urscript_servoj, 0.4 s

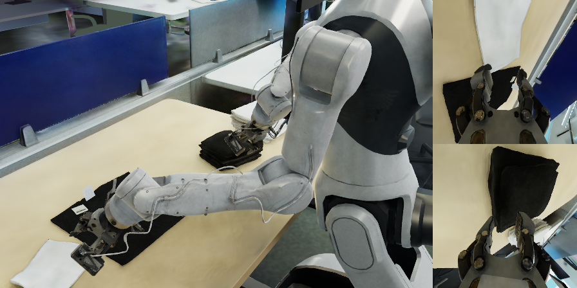R joints -9 -68 -24 -106 -50 27 80, 371 -76 68, 48 -13 -87, 84 -23 50, 45. L joints 73 -88 -133 -85 23 44 -31, 451 552 69, 67 27 -70, 64 27 72, 50. Camera -241 953 740, 51 -71 -48, -82 -58 -1
servoj([-0.1594, -1.1887, -0.4244, -1.8477, -0.8743, 0.4746, 1.3936]) # right
rq_move(159) # right
servoj([1.2685, -1.5357, -2.3134, -1.4766, 0.3965, 0.7639, -0.5331]) # left
rq_move(149) # left

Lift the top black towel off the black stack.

servoj([-0.0936, -1.2160, -0.4940, -1.8507, -0.8017, 0.5201, 1.3470]) # right
rq_move(157) # right
servoj([1.2684, -1.5603, -2.3322, -1.5362, 0.4626, 0.8028, -0.5863]) # left
rq_move(148) # left
